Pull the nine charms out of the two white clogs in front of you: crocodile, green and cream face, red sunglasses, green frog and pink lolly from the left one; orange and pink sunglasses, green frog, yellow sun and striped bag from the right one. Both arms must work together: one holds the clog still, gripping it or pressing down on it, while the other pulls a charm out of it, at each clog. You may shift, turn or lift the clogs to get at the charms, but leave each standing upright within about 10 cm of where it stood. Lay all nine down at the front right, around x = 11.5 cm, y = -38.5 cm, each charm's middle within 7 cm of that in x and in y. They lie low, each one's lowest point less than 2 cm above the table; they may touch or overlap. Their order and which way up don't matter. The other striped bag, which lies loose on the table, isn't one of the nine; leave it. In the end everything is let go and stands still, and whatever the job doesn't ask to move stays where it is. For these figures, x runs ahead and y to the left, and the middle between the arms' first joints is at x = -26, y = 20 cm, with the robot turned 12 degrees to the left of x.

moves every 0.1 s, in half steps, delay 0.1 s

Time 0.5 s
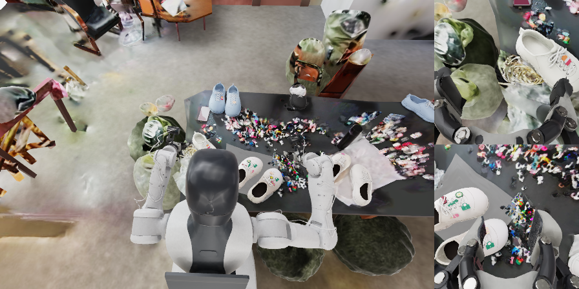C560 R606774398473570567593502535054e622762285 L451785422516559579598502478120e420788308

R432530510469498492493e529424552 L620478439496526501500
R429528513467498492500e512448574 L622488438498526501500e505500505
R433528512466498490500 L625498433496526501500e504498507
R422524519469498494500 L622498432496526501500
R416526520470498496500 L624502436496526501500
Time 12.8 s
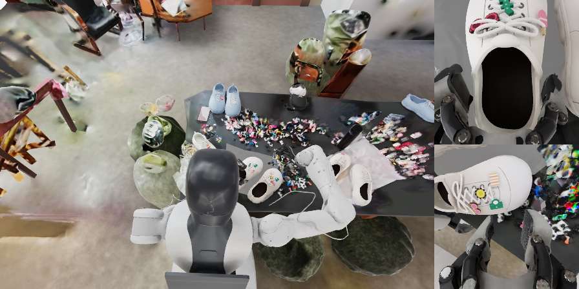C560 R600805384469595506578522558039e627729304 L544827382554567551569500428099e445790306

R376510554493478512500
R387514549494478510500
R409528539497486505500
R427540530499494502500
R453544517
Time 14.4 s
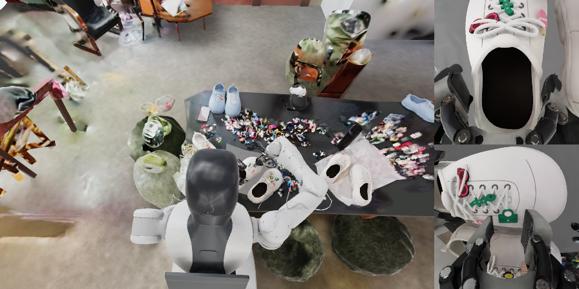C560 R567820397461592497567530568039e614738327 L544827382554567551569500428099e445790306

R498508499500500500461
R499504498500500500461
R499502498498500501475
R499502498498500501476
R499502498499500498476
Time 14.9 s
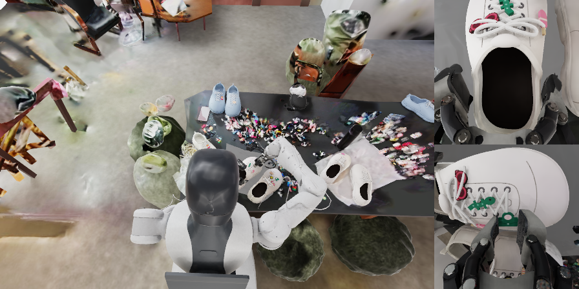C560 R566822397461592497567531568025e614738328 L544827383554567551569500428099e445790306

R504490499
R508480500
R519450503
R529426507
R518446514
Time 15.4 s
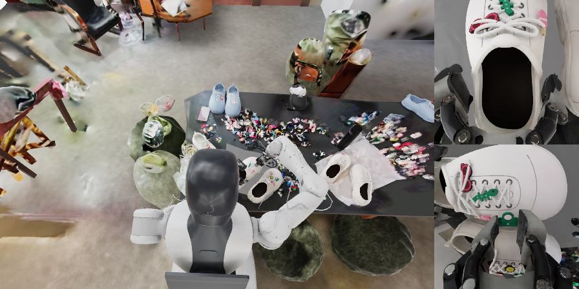C560 R569814397462592496567531567025e615737327 L544827382554567551569500428099e445790306

R506480509
hold
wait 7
R520484490500502500490
R540472481502504499490
R565468472503510495490
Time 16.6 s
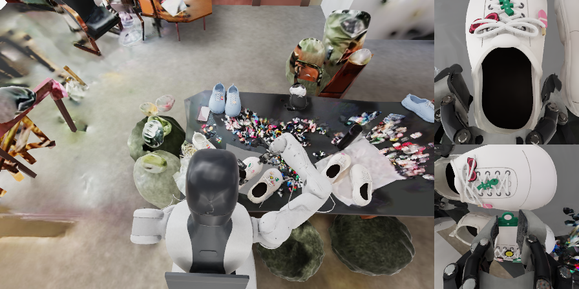C560 R573810396462592497568530567025e617734324 L544827382554567551569500428099e445790306

R577472465504514493490
R596484456506518492490
R608494448506520490490
R617502444505522488490
R617504444508522490490
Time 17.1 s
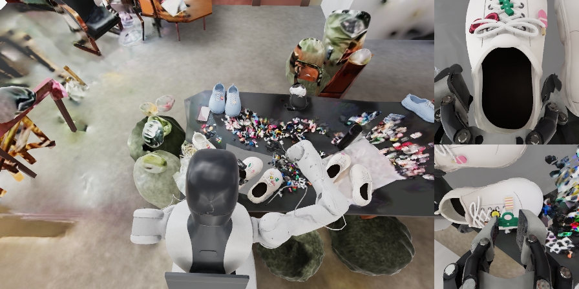C560 R600805384470595507580521556025e627731303 L544827382554567551569500428099e445790306

R617512444508524490490
R617518442506524490490
R612530441504522491490
R612540441504520491490
R612550441504518491490
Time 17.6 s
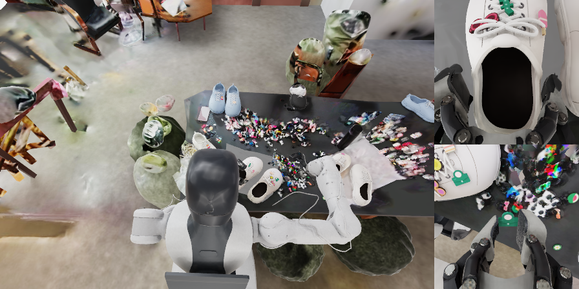C560 R627810371480596518590511541025e631730285 L544827382554567551569500428099e445790306

R612556441502520491490
R609558442502520491490
R605558445502520491490
R590562449502518491490
R577564456502516491490
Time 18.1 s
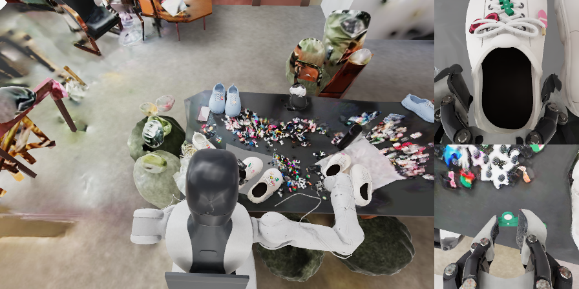C560 R657825357492596525597501524025e631730278 L544827382554567551569500428099e445790306

R553562467499508496490
R535560476
R519548487
R511536489
R503520495498500499518
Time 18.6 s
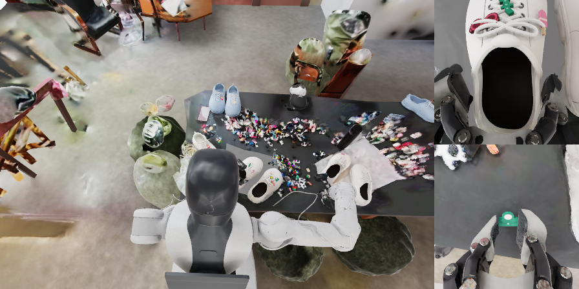C560 R666837352495597526598500520025e631731282 L544827382554567551569500428099e445790306

R499508498498500499518
R498502501500498500514
R496502501
hold
hold
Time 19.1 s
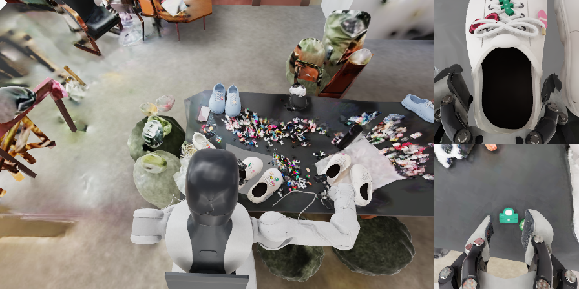C560 R666838352495597525598500520041e631731283 L544827382554567551569500428099e445790306

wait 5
R491474505
R482450509
R463426524501494502509
R444418530499488502509
R417420545497480503505
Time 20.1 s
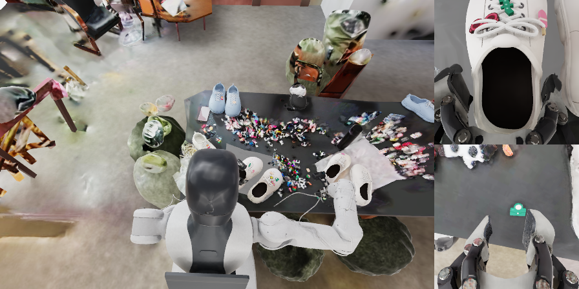C560 R658826354493598521597501525049e631730279 L544827382554567551569500428099e445790306

R398426552495472503500
R385432558495468505500
R381438559493468506500
R379448559493468506500
R377454560493468506500
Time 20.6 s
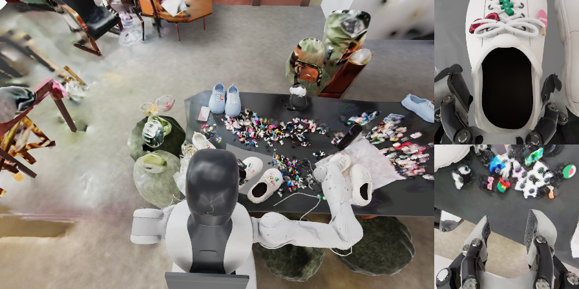C560 R630811366485598510586508550049e631730286 L544827382554567551569500428099e445790306

R375466559491466505500
R374474561491464505500
R372484562491464506500
R375490561491464506500e464522605
R375494559489464505500e451522611
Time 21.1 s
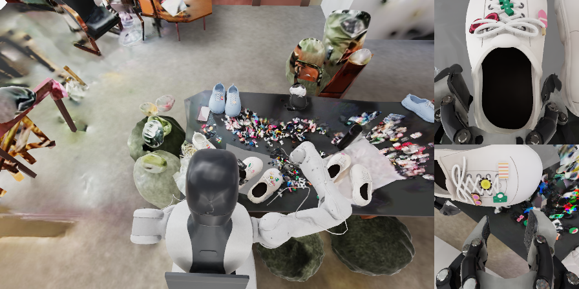C560 R598805381480598495566517573049e625731309 L544827383554567551569500428099e445790306

R371502558489466507500
R380502555489468505500
R385500552489468505500
R406512544494476502500
R424522535496484499500
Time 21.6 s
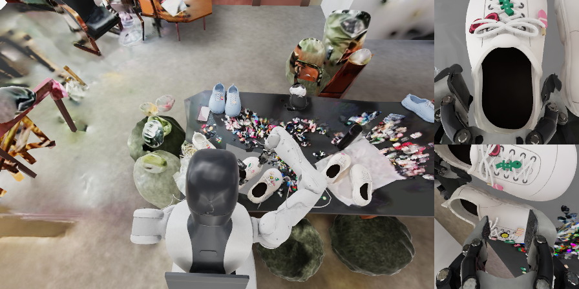C560 R569806393478596480543528586049e611733332 L544827382554567551569500428099e445790306

R445530519496492501500e451492540
R459532509e467488525
R491516506
R499502504
R503496505
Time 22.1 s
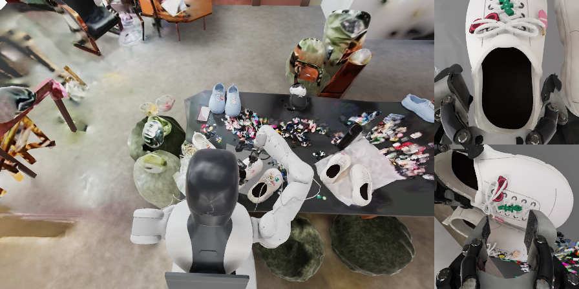C560 R558813396479595477538530588049e600733341 L544827382554567551569500428099e445790306

R501496504
R501496504
hold
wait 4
R497512497
R494526493502500499500
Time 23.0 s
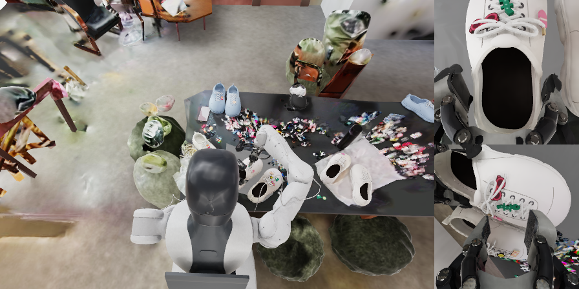C560 R558812397479595478538529588049e600732341 L544827383554567551569500428099e445790306

R493532489
R495528489e495490505
R498522492e493484506
R501516496
R499508498499498498460
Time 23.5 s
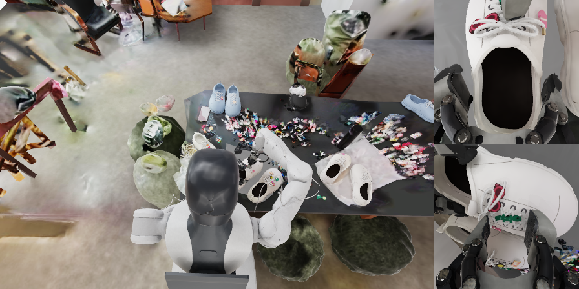C560 R557818395479595478539528588049e600732342 L544827383554567551569500428099e445790306

R499504498499498498460
R499504498500500500464
R499504498500500500467
R501502498500500500467
R501502498500500500467
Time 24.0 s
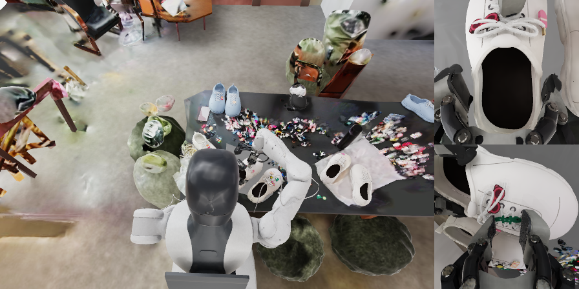C560 R557818395480595478538528588033e599731342 L544827383554567551569500428099e445790306

R502492499
R505480503
R509450512
R515424519e497450503
R510446520e497460503
R508480512
hold
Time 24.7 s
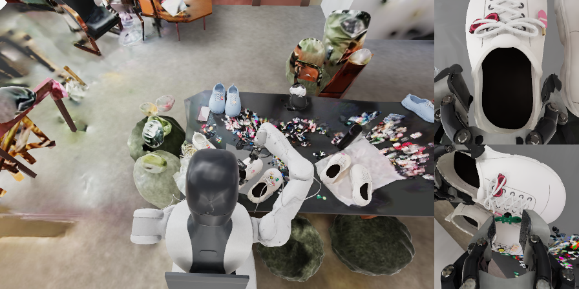C560 R559808398480595478538528588033e601725341 L544827382554567551569500428099e445790306

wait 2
R524490489502504499490
R546484479502510499490
R575484471506520498490
R586486464509524495490
R603490453509530495490e579482410
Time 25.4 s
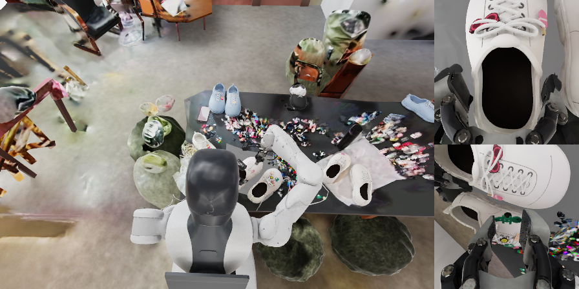C560 R572806392480597484549524584033e611723331 L544827383554567551569500428099e445790306

R611494449512534497490e578490396
R622500446514536496490
R619502443514536496490
R617510444512538497490
R616516446512538497490
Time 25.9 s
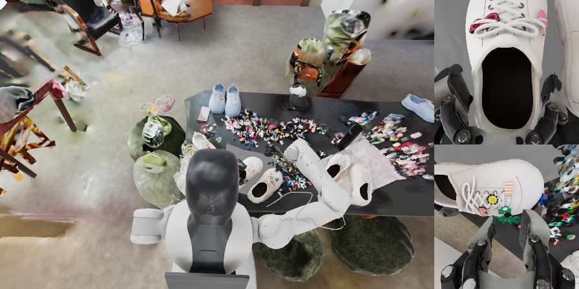C560 R603806379482598501574513566033e627724304 L544827383554567551569500428099e445790306

R616526446512536497490
R614534446512534497490
R614544446510532497490
R612550447510532497490
R612558445509532495490
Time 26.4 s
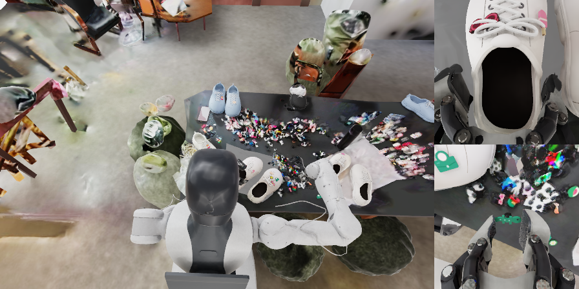C560 R629814367487598515590505544033e631731283 L544827383554567551569500428099e445790306

R608560446509532495490
R592562450508528498490
R579562456506526498490e500490492
R557560466501516498490e502486514
R540562471
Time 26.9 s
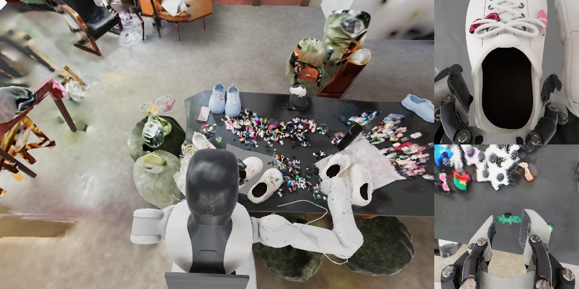C560 R654830356496596526598499520033e631732276 L544827383554567551569500428099e445790306

R523548484
R513536488
R505518495498500501517
R501508496498500501517
R502502499500500500514
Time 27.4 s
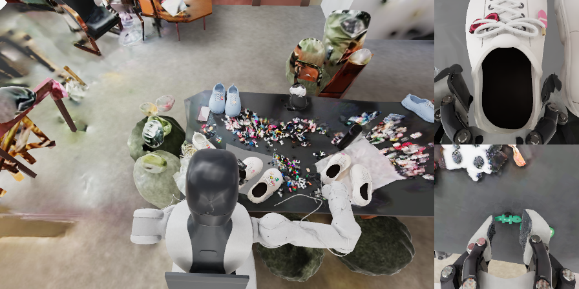C560 R657838354496597525598499520046e631732280 L544827383554567551569500428099e445790306

hold
hold
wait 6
R490474503
R481448507
R461426523501496502481
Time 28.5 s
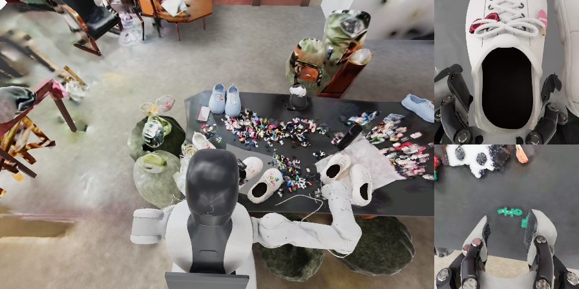C560 R656833354496597523598500520049e631731279 L544827383554567551569500428099e445790306

R444420530499490502481
R416422543497484503488
R397428548494482502500
R382434555492478502500
R378436556493476504500
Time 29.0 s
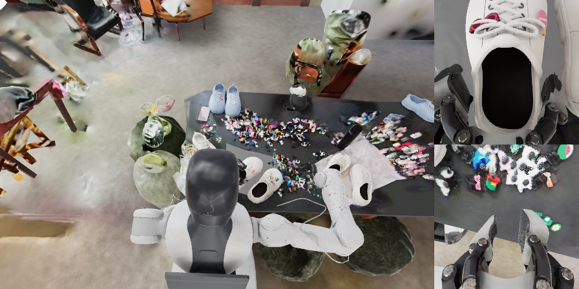C560 R634816362491598515594503533030e631731280 L544827383554567551569500428099e445790306

R378446556493476504500
R378454554490476503500
R374466555490474503500
R372474557490474503500
R373484553488474501500e471506609
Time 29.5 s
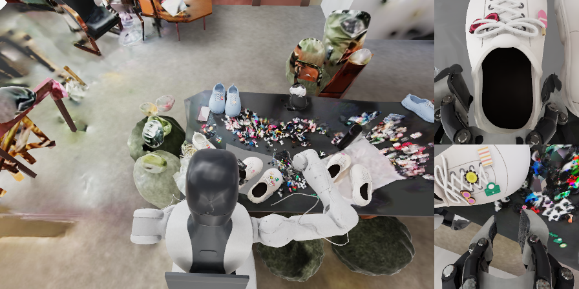C560 R602806376486599503585511551030e628729300 L544827383554567551569500428099e445790306

R374492555488474501500e460512612
R369502552487476506500
R373502551486476504500
R379500551488476503500
R383502548488476503500
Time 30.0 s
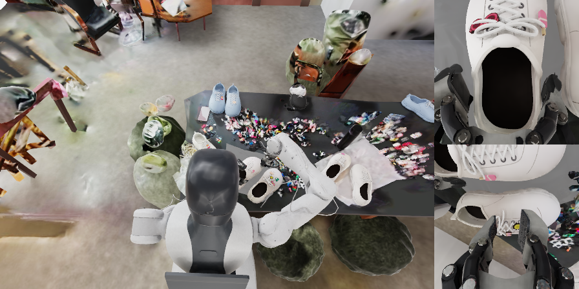C560 R569805389484598488571520568030e615729327 L544827383554567551569500428099e445790306

R405514538492482500500
R419524530494488500500e429494560
R443530518496496501500e449490541
R464528514
R485516506
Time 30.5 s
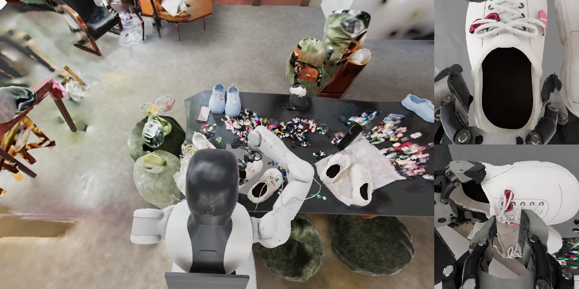C560 R551811396484597482564524573030e600730342 L544827383554567551569500428099e445790306

R494506502
hold
hold
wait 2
R499514496
R498528494
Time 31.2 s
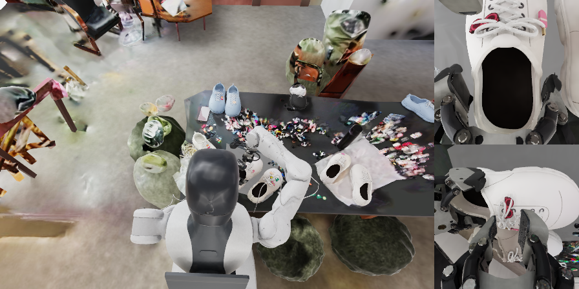C560 R550812396484597483565523573030e598730343 L544827383554567551569500428099e445790306

R497530490
R496526493e491492506
R497520495e489486507
R502512499
R502506499499498498470
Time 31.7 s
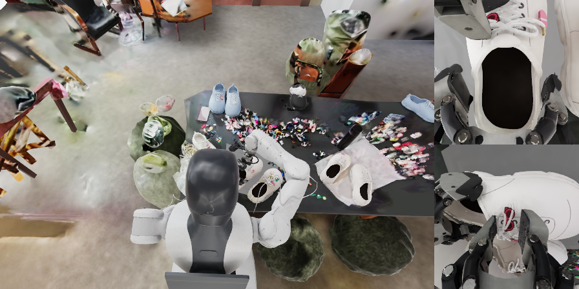C560 R549818395484597482564524573030e597730344 L544827383554567551569500428099e445790306

R501504498499498498470
R503504497499500498484
R501502498498500501488
R501502498498500501488
R501504498499500498488
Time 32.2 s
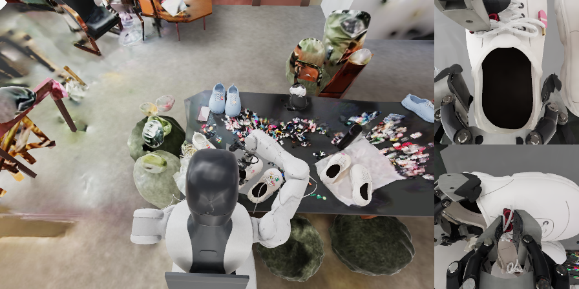C560 R549818395484597482564524573013e596730344 L544827383554567551569500428099e445790306

R501492502
R498480507
R495452520
R490426534e476458513
R489448530e482464509
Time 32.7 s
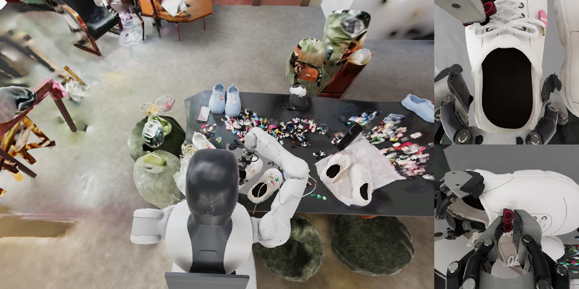C560 R548811398485597481564524573013e595728345 L544827383554567551569500428099e445790306

R500480515
R503496503
R499494504
R499494504
R499496502
R499496502
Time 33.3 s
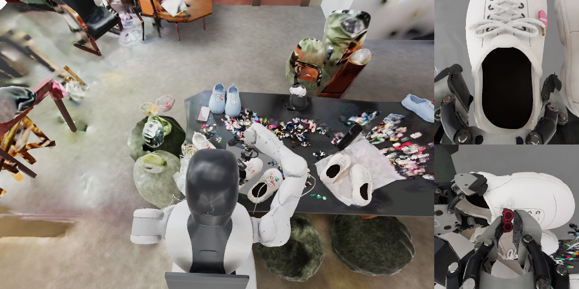C560 R548809399486597482564523573013e595724345 L544827383554567551569500428099e445790306

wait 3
R522492490502504501490
R546482479502506501490
R575482470506510498490
R587486462507514496490
R605494451508516498490e584480421
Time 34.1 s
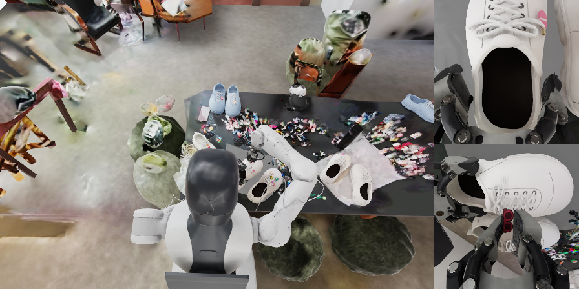C560 R561805394485598487569520569013e606722335 L544827383554567551569500428099e445790306

R614498446510518499490e585488407
R625500441510520497490
R623498440508520498490
R621500442510520497490
R619500443510518499490
